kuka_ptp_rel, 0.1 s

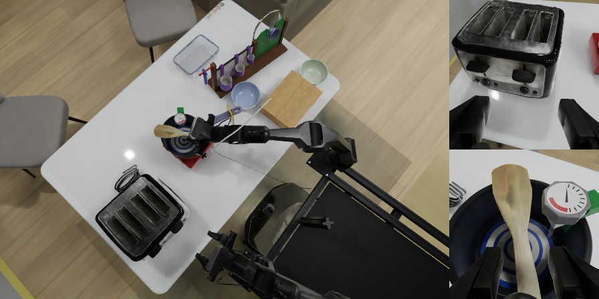R joints 41 128 -129 -19 43 26, 503 70 209, 71 29 -64, 40 -91 4, 38. L joints 16 36 -38 -3 42 4, 204 334 240, 82 21 -53, 20 -98 -9, 60. Camera 216 227 1154, 16 -19 -97, -77 -64 0

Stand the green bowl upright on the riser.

R: PTP_REL {A1 0.04, A2 -0.95, A3 -0.37, A4 0.15, A5 1.67, A6 -0.28}
R: GRIP(38.4)
L: GRIP(60.5)
